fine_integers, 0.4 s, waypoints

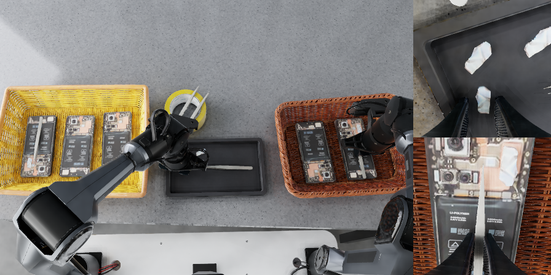R 269 -398 32, -1 1 -100, 5 -100 -1, 8. L 241 61 16, -1 1 -100, -28 -96 -1, 24. Camera -1 4 861, 35 -2 -94, -2 -100 1
26865,-39750,3157,-31305,-839,105,776,24106,6094,1624,-31006,4498,233,2371

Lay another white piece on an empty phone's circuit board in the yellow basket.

26869,-39688,3212,-31305,-989,165,2128,24076,6108,1423,-31049,4509,162,576
